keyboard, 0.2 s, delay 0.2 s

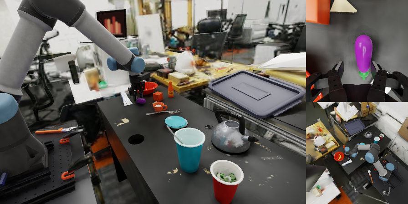R -131 430 1002, 0 100 1, -56 0 -83, 51. Camera 462, -4 43 90, 100 9 0

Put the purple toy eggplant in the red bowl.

> r1 x51
